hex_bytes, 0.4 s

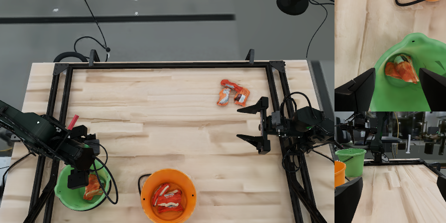R 234 835 314, -100 -1 9, 9 -3 100, 80. L -237 852 190, 27 96 -7, 16 -11 -98, 45. Camera 1040, 0 92 39, 100 0 0

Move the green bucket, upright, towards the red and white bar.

8008008008008008000006BB72881D7F48507F26F5
